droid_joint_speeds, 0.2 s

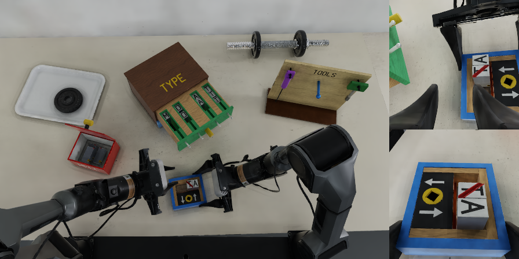R joints 26 116 -28 -77 -56 6, 162 -31 20, -14 81 -57, 99 16 0, 88. L joints -41 82 -17 46 -26 -6, 184 51 95, 32 -69 -66, -95 -19 -26, 34. Camera -1 -4 865, 38 -2 -92, -3 -100 1

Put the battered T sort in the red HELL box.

[0.01, 0.00, -0.02, -0.03, 0.00, 0.02, 0.27, 0.21, 0.28, 0.00, 0.38, -0.42, -0.25, 0.66]
